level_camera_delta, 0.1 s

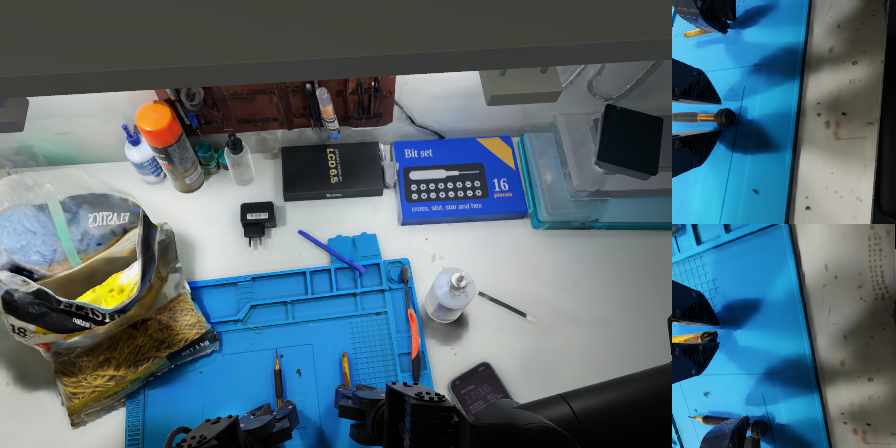R 18 806 98, -26 91 31, -96 -27 -2, 17. L -82 809 74, 19 91 37, -96 26 -13, 25. Camera 833, 0 91 41, 100 0 0

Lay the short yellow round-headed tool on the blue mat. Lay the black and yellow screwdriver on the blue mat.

R500501499500500499512 L500500501500500500505
